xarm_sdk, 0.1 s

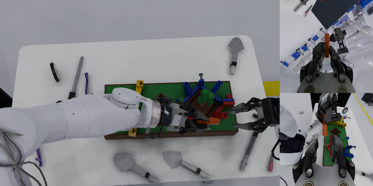R 372 -218 248, 4 94 -34, 99 0 13, 36. L 369 -129 246, -10 -95 -30, 72 -28 64, 12. Camera 139 72 1019, 39 -2 -92, -6 -100 0
right.set_servo_cartesian([372.3, -217.5, 248.5, 158.9, -68.9, 110.0])
right.set_gripper_position(282)
left.set_servo_cartesian([369.3, -129.3, 246.1, 114.7, 45.0, 12.0])
left.set_gripper_position(90)

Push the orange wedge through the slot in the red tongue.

right.set_servo_cartesian([367.4, -222.7, 241.4, 163.3, -71.8, 108.8])
right.set_gripper_position(291)
left.set_servo_cartesian([359.5, -135.3, 241.9, 114.1, 43.1, 10.6])
left.set_gripper_position(0)
